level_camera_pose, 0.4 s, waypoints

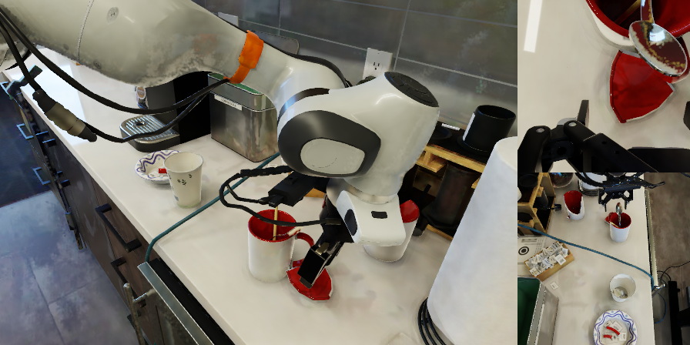R 110 469 414, -18 98 11, 62 3 79, 89. Camera 533, 1 55 83, 100 -1 0
R528617354482598511562503579089

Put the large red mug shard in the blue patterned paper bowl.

R529621356481597515562500579089
